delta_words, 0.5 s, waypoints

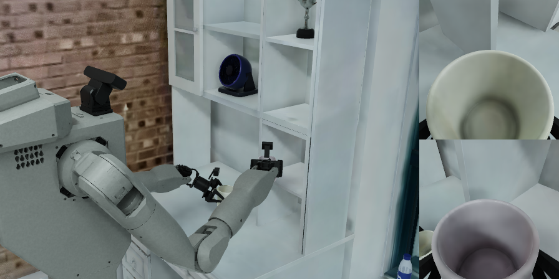R 232 796 1853, 13 33 93, 99 1 -14, 80. L 66 1000 1992, 88 46 -14, -16 0 -99, 82. Base. Camera 1133, 0 34 94, 100 0 0

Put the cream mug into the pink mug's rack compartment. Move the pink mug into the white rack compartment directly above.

R left 23 up 40 near 23 tipaway 0 close 24 L right 26 up 59 near 61 ccw 4 close 26 B500500500
